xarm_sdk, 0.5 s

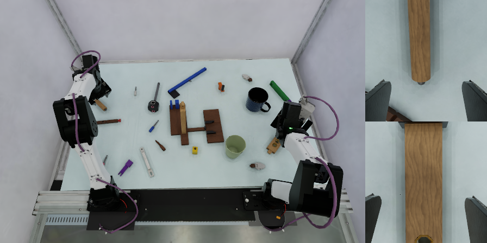R 288 -421 75, 57 -53 -63, -68 -73 0, 70. L 460 422 75, 34 36 -87, 70 -71 -1, 60. Camera -185 7 961, 50 2 -87, 0 -100 -3
right.set_servo_cartesian([288.3, -420.9, 74.5, 179.7, -50.8, -42.6])
right.set_gripper_position(694)
left.set_servo_cartesian([460.5, 422.5, 74.6, -179.1, -29.7, 44.2])
left.set_gripper_position(594)

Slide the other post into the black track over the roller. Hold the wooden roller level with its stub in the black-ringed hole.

right.set_servo_cartesian([292.7, -424.6, 77.1, 180.2, -51.7, -42.6])
left.set_servo_cartesian([463.6, 424.9, 79.4, -179.7, -29.8, 44.3])
left.set_gripper_position(591)
